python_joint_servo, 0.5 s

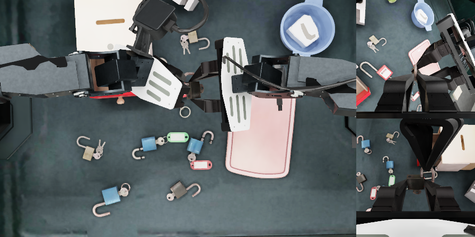R joints -10 -5 20 12 38 162, 35 -15 189, -4 62 -78, 100 7 0, 31. L joints 8 -6 13 -4 45 -53, 53 14 223, 4 -62 -78, -48 -70 54, 3. Camera -2 16 869, -2 0 -100, -1 -100 0
right.servo_j([-0.178, -0.080, 0.341, 0.206, 0.668, 2.820])
right.gripper.move(0.031)
left.servo_j([0.140, -0.100, 0.223, -0.063, 0.780, -0.917])
left.gripper.move(0.003)

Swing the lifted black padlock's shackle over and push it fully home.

right.servo_j([-0.178, -0.077, 0.341, 0.206, 0.669, 2.819])
right.gripper.move(0.000)
left.servo_j([0.099, -0.084, 0.198, -0.026, 0.792, 0.219])
left.gripper.move(0.000)
